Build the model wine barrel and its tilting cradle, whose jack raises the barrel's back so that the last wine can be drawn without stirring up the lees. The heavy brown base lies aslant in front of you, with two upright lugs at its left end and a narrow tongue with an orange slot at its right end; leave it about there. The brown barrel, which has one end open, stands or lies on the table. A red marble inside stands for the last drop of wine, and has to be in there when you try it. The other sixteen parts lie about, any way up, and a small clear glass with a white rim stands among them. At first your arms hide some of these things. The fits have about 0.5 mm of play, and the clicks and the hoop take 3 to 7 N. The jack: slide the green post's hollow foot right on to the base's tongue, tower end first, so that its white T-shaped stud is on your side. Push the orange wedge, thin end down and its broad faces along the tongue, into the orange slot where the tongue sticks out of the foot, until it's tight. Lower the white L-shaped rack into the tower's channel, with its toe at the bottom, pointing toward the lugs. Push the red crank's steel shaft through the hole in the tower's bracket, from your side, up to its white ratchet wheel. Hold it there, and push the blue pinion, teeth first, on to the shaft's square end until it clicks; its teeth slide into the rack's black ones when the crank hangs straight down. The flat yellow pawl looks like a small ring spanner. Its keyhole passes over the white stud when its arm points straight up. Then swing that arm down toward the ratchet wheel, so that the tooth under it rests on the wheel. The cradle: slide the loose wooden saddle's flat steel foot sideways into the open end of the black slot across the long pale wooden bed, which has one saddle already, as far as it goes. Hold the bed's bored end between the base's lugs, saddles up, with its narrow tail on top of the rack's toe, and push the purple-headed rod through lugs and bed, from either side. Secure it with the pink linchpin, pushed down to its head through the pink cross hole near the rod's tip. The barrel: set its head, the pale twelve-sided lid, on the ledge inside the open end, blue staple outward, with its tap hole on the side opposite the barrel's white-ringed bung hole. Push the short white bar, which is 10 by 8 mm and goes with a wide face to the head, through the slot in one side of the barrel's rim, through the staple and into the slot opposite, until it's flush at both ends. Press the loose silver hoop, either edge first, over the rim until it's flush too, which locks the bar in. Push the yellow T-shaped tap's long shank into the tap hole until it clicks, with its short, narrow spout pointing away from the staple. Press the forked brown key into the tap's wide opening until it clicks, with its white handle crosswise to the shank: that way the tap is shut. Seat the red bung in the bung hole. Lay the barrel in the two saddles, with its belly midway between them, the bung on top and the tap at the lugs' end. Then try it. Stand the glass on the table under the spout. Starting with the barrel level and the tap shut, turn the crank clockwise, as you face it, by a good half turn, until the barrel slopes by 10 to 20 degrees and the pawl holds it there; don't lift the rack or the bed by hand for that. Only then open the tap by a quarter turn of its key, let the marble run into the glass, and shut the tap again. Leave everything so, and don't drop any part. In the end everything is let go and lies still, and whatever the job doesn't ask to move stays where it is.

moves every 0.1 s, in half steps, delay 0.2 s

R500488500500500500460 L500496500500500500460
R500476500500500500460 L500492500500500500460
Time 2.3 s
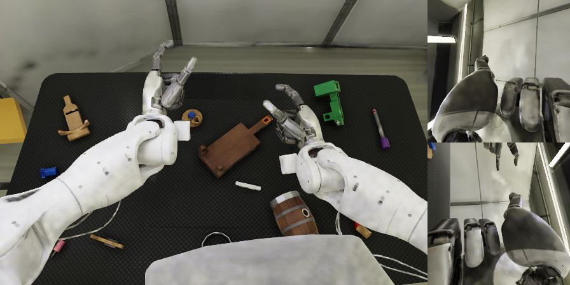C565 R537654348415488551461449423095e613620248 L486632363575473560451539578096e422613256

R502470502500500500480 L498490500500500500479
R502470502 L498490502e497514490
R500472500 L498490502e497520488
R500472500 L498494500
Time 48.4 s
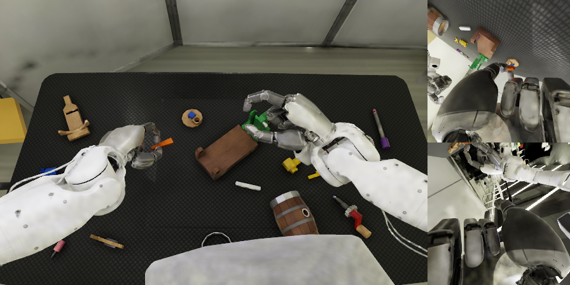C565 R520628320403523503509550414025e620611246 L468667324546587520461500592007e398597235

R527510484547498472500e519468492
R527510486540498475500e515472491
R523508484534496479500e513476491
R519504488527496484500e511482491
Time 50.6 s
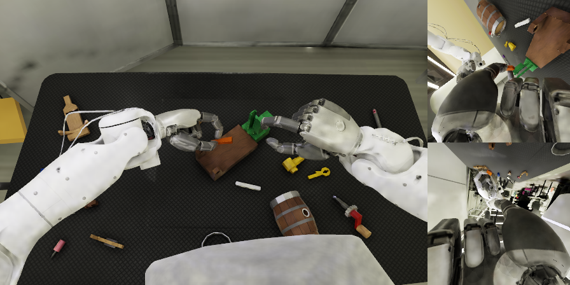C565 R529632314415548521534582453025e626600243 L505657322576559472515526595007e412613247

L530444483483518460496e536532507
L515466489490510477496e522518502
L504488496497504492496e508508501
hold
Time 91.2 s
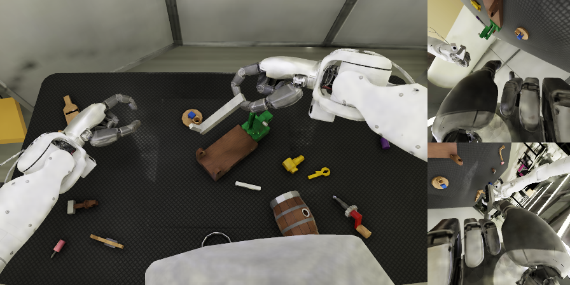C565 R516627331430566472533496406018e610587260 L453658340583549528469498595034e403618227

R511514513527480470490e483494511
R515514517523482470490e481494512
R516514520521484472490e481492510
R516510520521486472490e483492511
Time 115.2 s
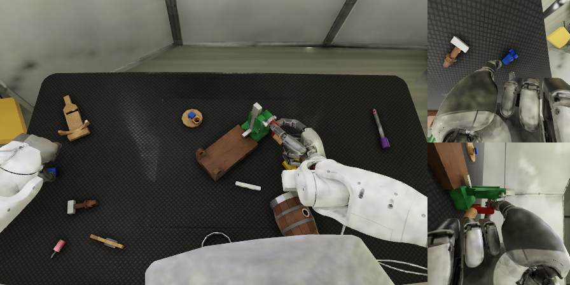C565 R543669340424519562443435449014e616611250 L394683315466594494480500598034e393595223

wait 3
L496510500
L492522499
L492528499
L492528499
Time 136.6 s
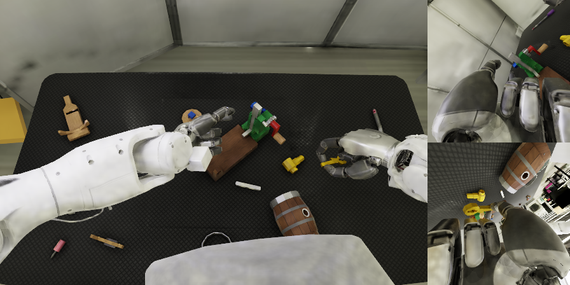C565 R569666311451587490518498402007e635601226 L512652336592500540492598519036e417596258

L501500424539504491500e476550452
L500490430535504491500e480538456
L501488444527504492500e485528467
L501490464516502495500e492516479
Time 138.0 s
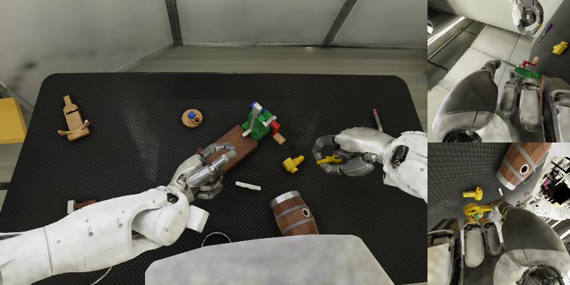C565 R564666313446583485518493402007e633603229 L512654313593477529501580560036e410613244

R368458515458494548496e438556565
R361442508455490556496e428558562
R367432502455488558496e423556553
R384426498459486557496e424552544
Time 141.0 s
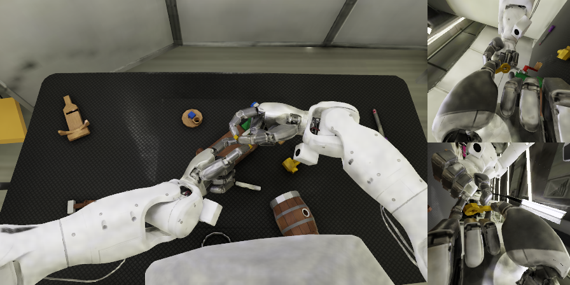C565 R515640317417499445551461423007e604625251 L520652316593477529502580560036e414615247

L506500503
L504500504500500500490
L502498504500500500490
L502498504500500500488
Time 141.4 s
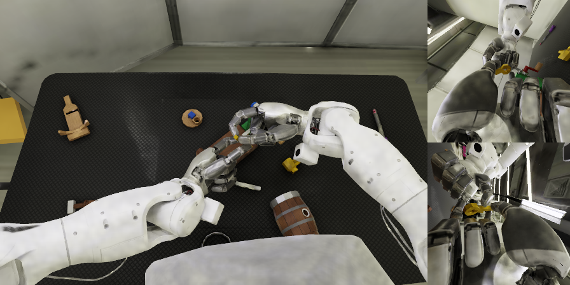C565 R515640317417499445551461423007e604625251 L521651316593477529502580560035e415615247

L502498504498500500493
L502498502498500500477
L500498500500500500480
L500500498500500500481
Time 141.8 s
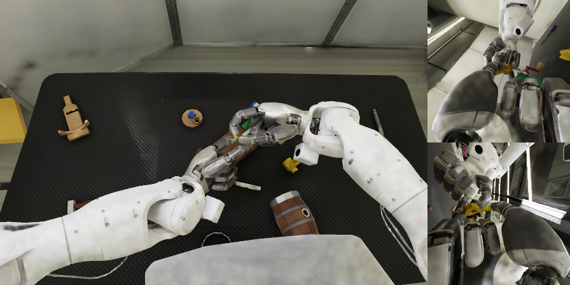C565 R515640317416499445551461423007e604625251 L521651317593477529502580560022e415615248

L500500500500500500481
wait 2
R500500502500500500514
R500502502500500500508
R500502502500500500511
R502502500500500498507
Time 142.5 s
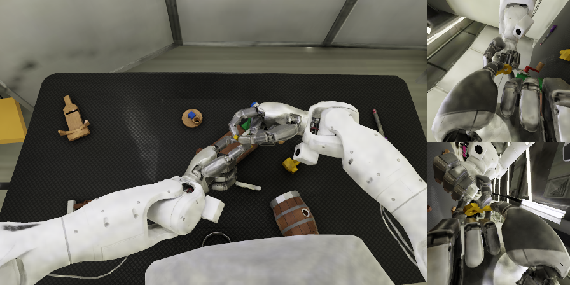C565 R515640317417499445551461423007e604625251 L521651317593477529502580560022e415615248

R504502500
R506504503
R513504509
R521502514
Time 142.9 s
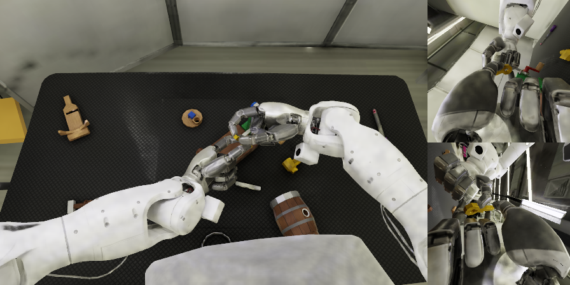C565 R515640317417499445551461423017e604625251 L521651317593477529502580560022e415615248

R523502514500500500507e503482510
R523502514500500500507e503480512
R525500516
R521502514
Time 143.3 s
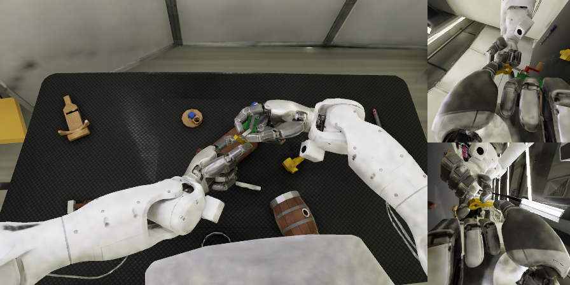C565 R519641319417499445551461424021e604622253 L521651317593477529502580560022e415615248

R511454509
R502406502
R504438502
R504488502
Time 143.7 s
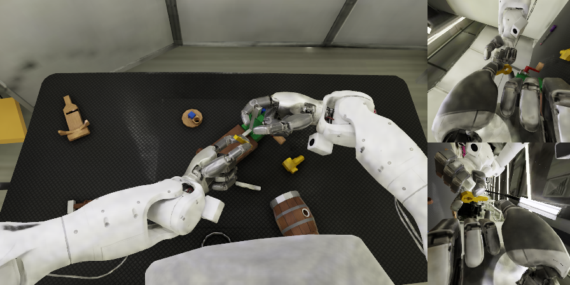C565 R522634321417499445551461424022e606620254 L521651317593477529502580560022e415615248

hold
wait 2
R494498499503498494500e497492506
R478492498512492481500e496468520
R466486499525486466500e493438534
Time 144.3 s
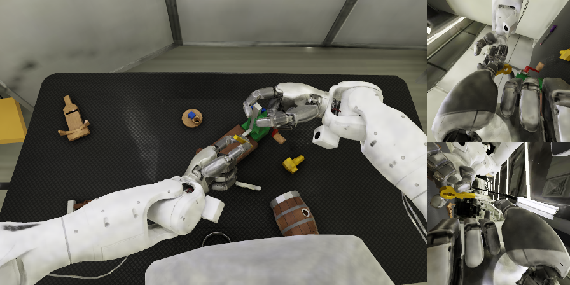C565 R523629322417499445551461423023e608617254 L521651317593477529502580560022e415615248

R468484501532484455500e491418537
R481484508534486453500e493412532
R495486514530492458500e494422522
R501490510520496474500e497448512
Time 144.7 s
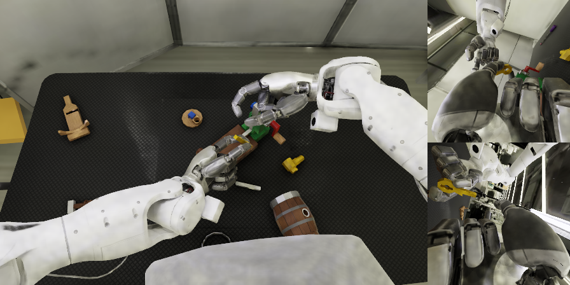C565 R517628321427532440548461421023e606605260 L521651317593477529502580560022e415615248

R502496504509498491500e500480504
hold
hold
hold
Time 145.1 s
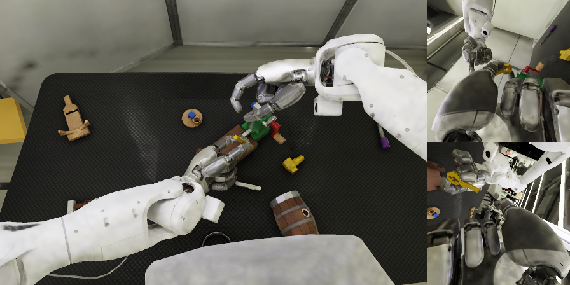C565 R517626323435550442544463418023e606595263 L521651317593477529502580560022e415615248

hold
L500494500500504502490e496492502
L498482504502516504490e490474505
L492468505503532508490e481454508
L482460504503540514490e477440508
L472462500502540518490e476438504
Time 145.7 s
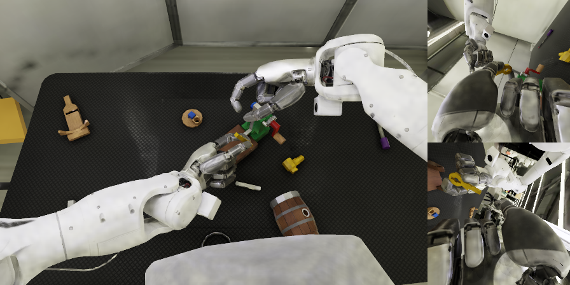C565 R517626323435550442545463418023e606595263 L521649317595478523504580559022e414613249

L470470495502532518490e480448500
L476482496503520514490e486468497
L490492497501508506490e494488497
hold
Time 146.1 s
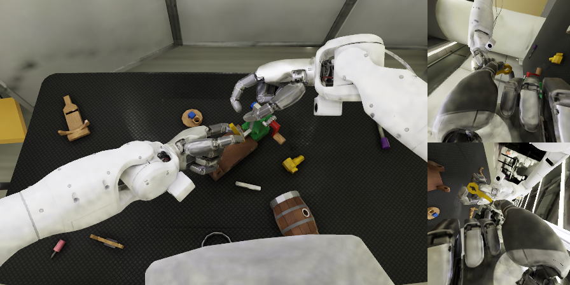C565 R517626323435550442545464418023e606595263 L516642317599490496511581558022e409601250

hold
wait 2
R496502496
R491506491500502498500
R491508491
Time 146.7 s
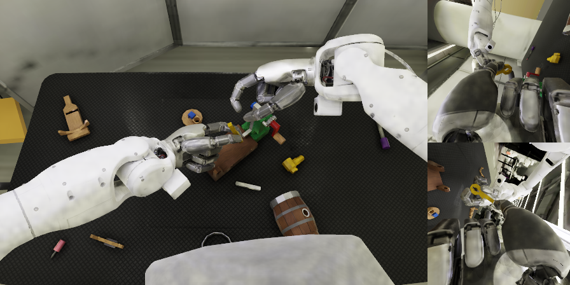C565 R516626323435550442545464418023e606595262 L515641316599492492511580558022e409599249

R495506493
R497504494
R495504493500502500500
R493506493
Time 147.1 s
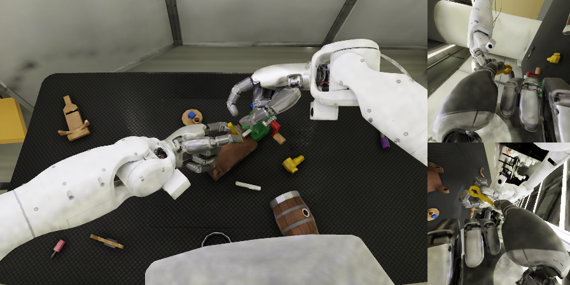C565 R515627321435551443544463418023e606595262 L515641316599492492511580558022e409599249

R495506493
R496504496500502500500
R496504496
R494504495
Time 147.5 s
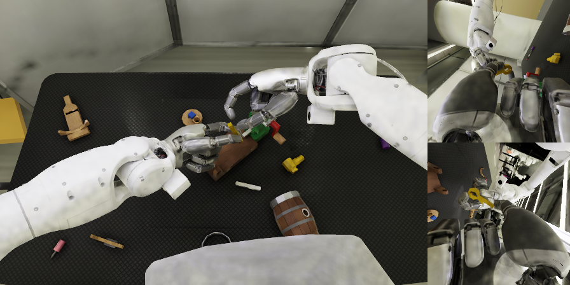C565 R513628320435551444543464417023e607596262 L515641316599492492511580558022e409599249

R494504497e500492502
R494504495e500492502
R494502495
hold
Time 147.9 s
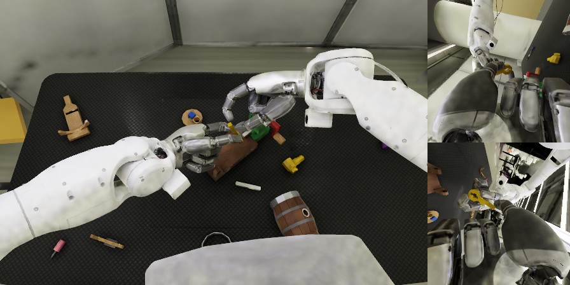C565 R512629319434551444542464417023e607596262 L515641316599492492511580558022e409599249

R498502498500500500495
R496502496500500500495
R496504498
R496502500500500500494
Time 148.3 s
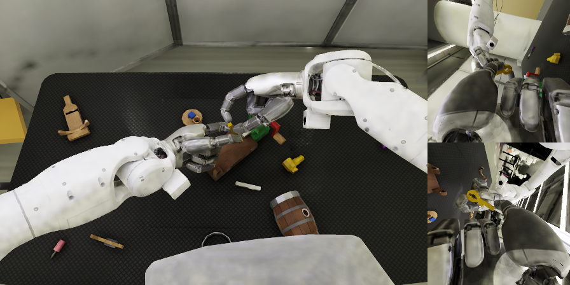C565 R511630318434551444543464417021e607595262 L515641316599492492511580558022e409599249

R496500498500500500494
R496500498500500498493
hold
R498500500500500500493
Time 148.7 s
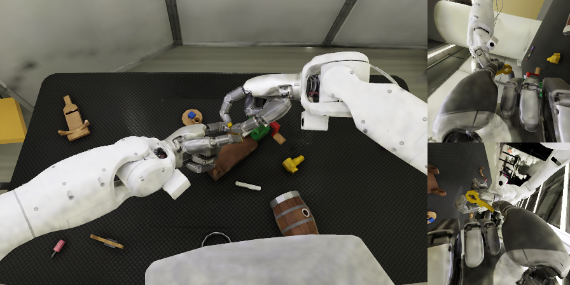C565 R511630318434551444543464417011e607596262 L515641316599492492511580558022e409599249

R500498498500500500495
R500498498500500500495
R500500498500500500495
hold
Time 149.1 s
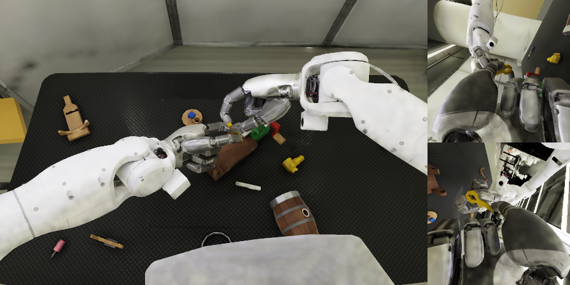C565 R510630318435551444542464417008e607595262 L515641316599492492511580558022e409599249

hold
L500502502500500500514
L500502502500500500507
L498502500500500500515
L498502498500500500508
L496504498500500500505
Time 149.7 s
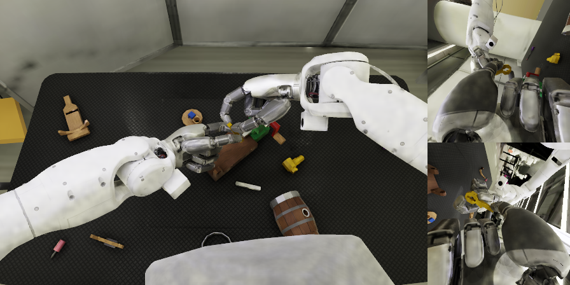C565 R510630317435551444542464417006e607595262 L515641316599492492511581558026e409600249

L494504497
L490502499
L486502499
L486502499
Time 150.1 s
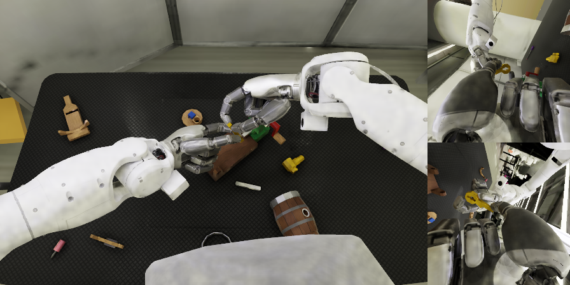C565 R510630317435551444542464417006e607595262 L514641316599492492511581558032e408599249

L488502499
L490500501500500500507
L490502501500500500507
L490502499
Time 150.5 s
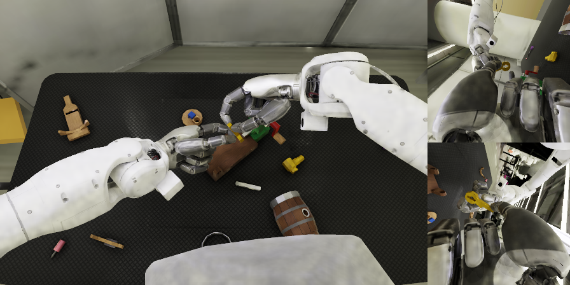C565 R510630317435551444542464417006e607595262 L512642316599492492511581558033e407599248

L492500499
L492500499
L492502499
L492502501
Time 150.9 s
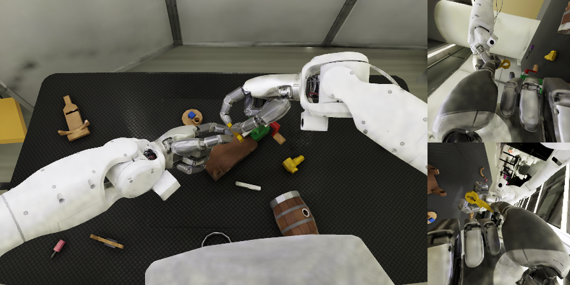C565 R510630317435551444542464417006e607595262 L510642316599493492511581558037e406599247

L492502501
L492500499
L492500499
L492502499
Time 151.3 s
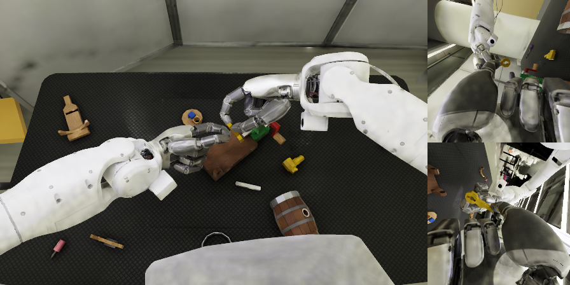C565 R510630317435551444542464417006e607595262 L508642316599493492511581558037e406599246

L492502499
L492502499
L494500499
hold
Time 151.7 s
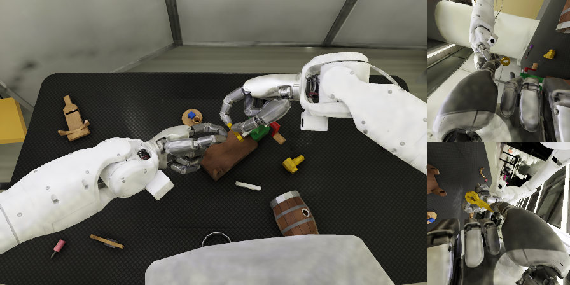C565 R510630317435551444542464417006e607595262 L507642316599493492511581558037e405598245

hold
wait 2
L495504506504500500500e500502500
L480510518512496505500e498502498
L461518533519490512500e495504493
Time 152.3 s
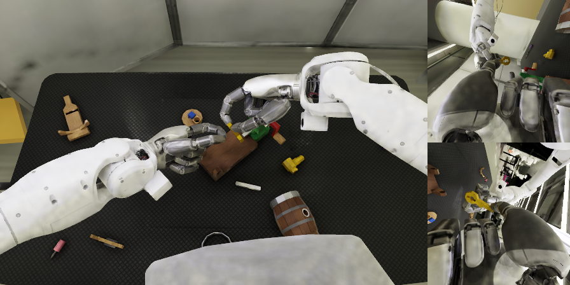C565 R510630317435551444542464417006e607595262 L506642316599492492511581558037e405598245

L442524547526484518500e493506489
L427528556534482525500e491506487
L413530559542484530500e491508485
L403530554543486532500e491508483
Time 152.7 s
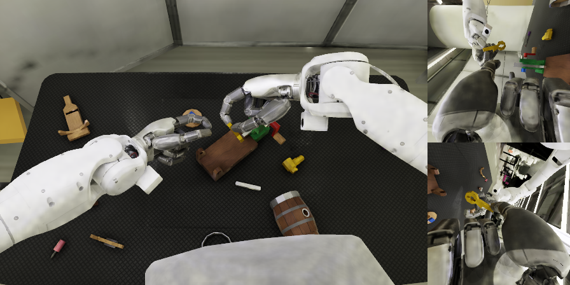C565 R510630317435551444542464417006e607595262 L496646324600504500497569572037e404599243

L399528547543486534500e490508481
L398524541545490536500e490508481
L403522532543494536500e491506483
L412522520537496535500e491504483
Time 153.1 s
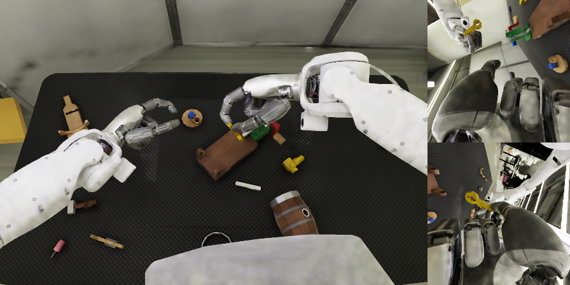C565 R510630317435551444542464417006e607595262 L478652335596524513477543587037e402601240

L423520511531498533500e491504485
L435516506526500526500e493502487
L454512502518502520500e497502492
L474508502511502513500e497502494
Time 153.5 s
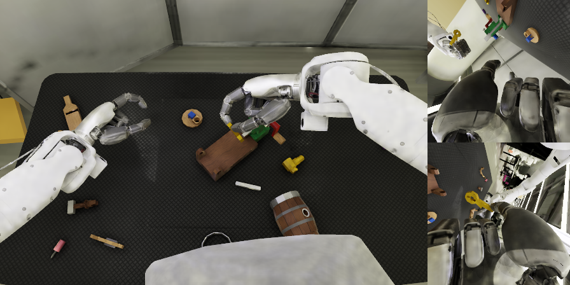C565 R510630317435551444542464417006e607595262 L458657340586544526468506594038e400602237

L490502501504500504500e498500498
hold
hold
hold
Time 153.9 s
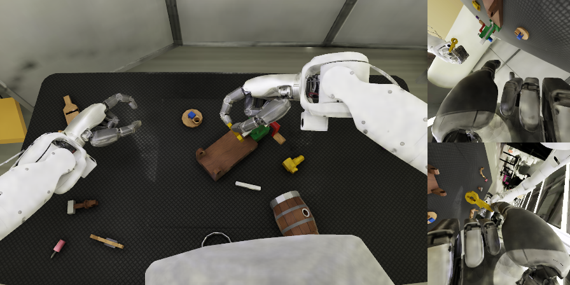C565 R510630317435551444542464417006e607595262 L453658340582549528469498595038e400602236

hold
R498504502500502502497e500504498
R494514501502506502497e502516496
R488528503506510505497e505532490
R484542505508516505497e507548485
R483548507509524507497e510560477
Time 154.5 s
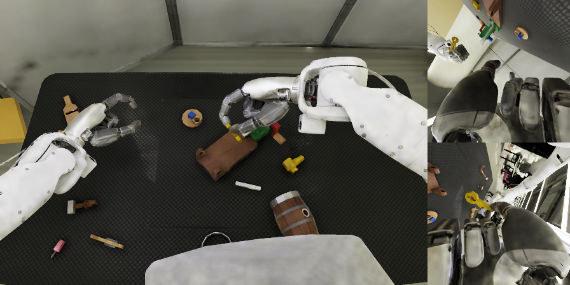C565 R509632318432551447540466415006e608598261 L453658340582549529468498595038e400602236

R485548509511530509497e513566467
R493546511513534511497e514570459
R505540514513540513497e516572451
R519534516513546513497e517572441
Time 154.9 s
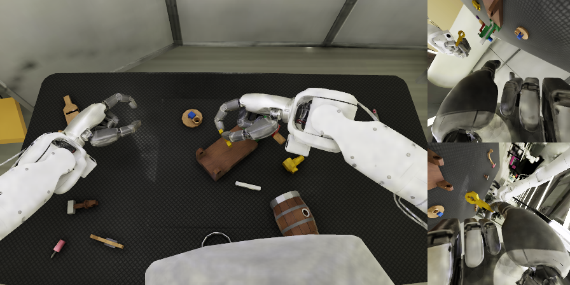C565 R506641319423551463527474408006e610609256 L453658340582549529468498595038e400602236

R533526517513550513497e516566435
R549518516511552513497e516560429
R563510514511552513497e516552427
R574504508511552513497e516542427
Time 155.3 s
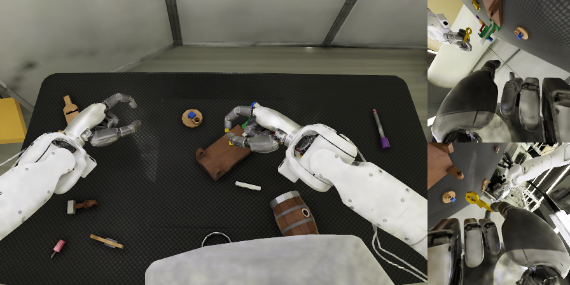C565 R510647323411545496497486401006e613624244 L453658340582549529468498595038e400602236

R580498503509548513497e516532429
R581494497509544511497e514524435
R573492492509538509497e513516443
R563492491507532509497e510510453
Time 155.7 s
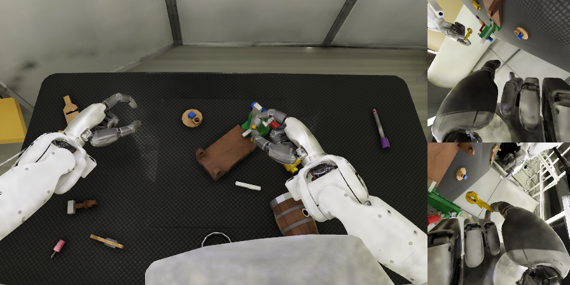C565 R525647326413535534461492408006e616633229 L453658340582549529468498595038e400602236

R547492492503524506497e507506466
R527494494502512502497e504504480
R510498497e501502492
hold
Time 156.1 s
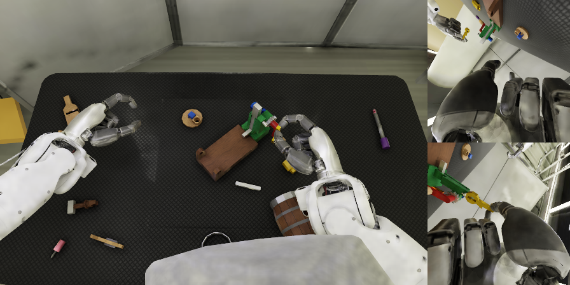C565 R538645324422528556440493420006e619636219 L453658340582549529468498595038e400602236

hold
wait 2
R501508516502506502497e484514505
R498526544503520506497e450540516
R489540557505528510497e426554524
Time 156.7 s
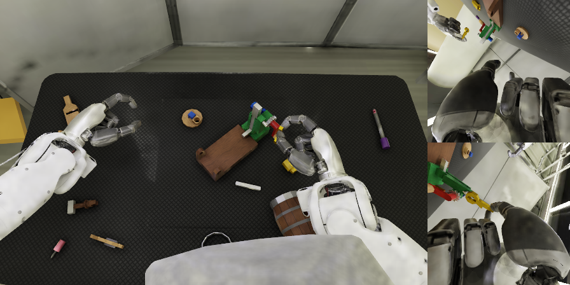C565 R539645324423528557439494421006e619636218 L453658340582549529468498595038e400602236

R482534541503522508497e436542518
R489514515500510504497e469518509
R498500504
hold
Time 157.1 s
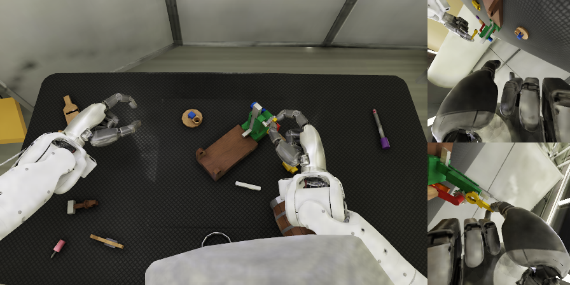C565 R538652333432522570427493432006e607644221 L453658340582549529468498595038e400602236

hold
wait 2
R498502502
R496502504500502500497
R493500505
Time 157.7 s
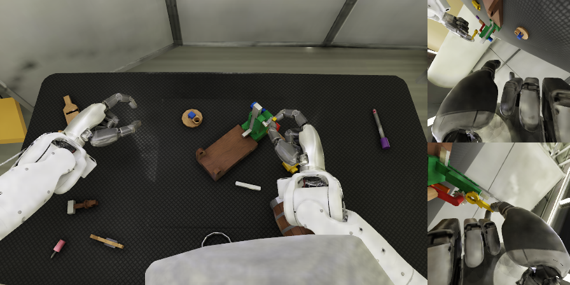C565 R538652334433522570427492432006e606645222 L453658340582549529468498595038e400602236

R493500505500504500497e475518492
R495500506e471520487
R493504505
R495500506
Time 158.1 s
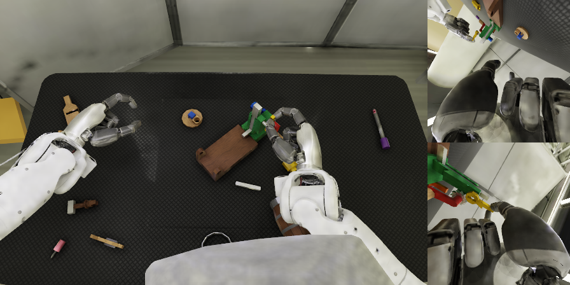C565 R537652335434522572425492434006e603647222 L453658340582549529468498595038e400602236

R496500504
R496500504e483512492
R494500503e479514490
R494502503
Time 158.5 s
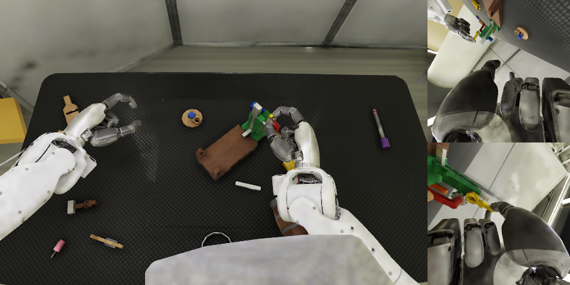C565 R536652336434522572425492434006e601648221 L453658340582549529468498595038e400602236

R496500504
R496500504
R495500506
R496500504e480510494
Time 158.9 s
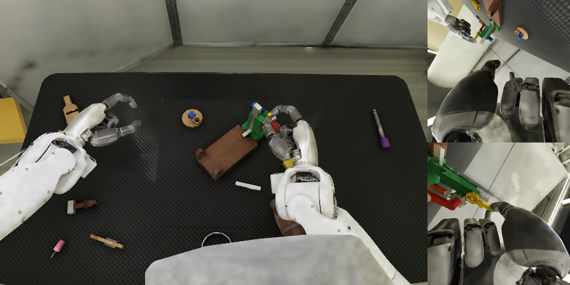C565 R535652337434522572425492434006e598650221 L453658340582549529468498595038e400602236

R494500503e479512492
R493500505
R494500503
R496500502
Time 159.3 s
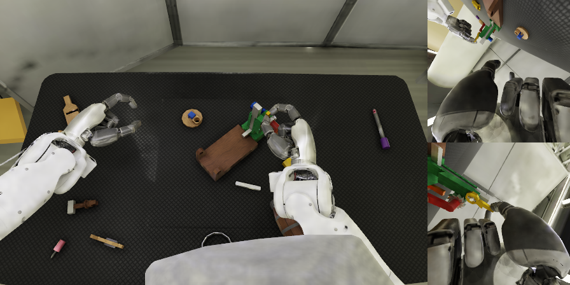C565 R534652338434522572425492434006e595651220 L453658340582549529468498595038e400602236

hold
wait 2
R502502502493500505497
R504502504489500511497
R506500505487500513497
